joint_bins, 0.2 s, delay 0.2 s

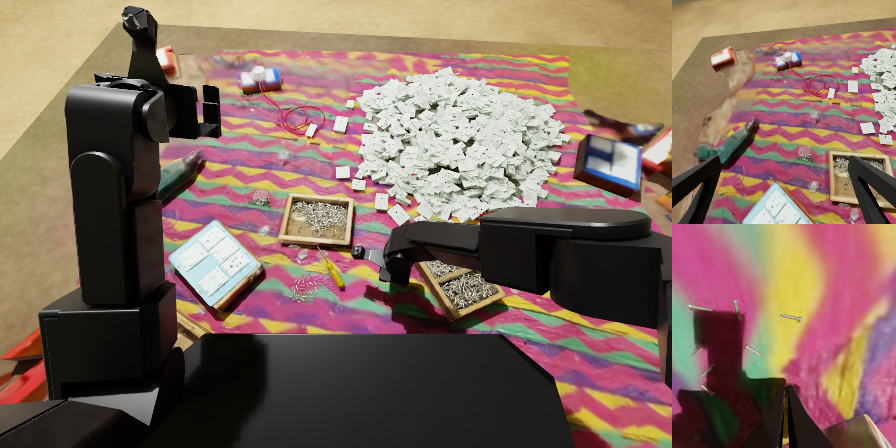R joints -42 14 99 -47 -44 20 45, 478 -112 25, -3 -2 -100, 97 -26 -2, 3. L joints 17 -11 1 112 4 -1 -73, 604 266 446, 83 9 -55, 1 -99 -15, 99. Torso joints 329. Base. Camera 219 24 751, 49 1 -87, 0 -100 -1

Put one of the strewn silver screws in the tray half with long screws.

124 147 133 110 137 134 124 0 128 128 128 128 128 128 128 253 128 128 128 128
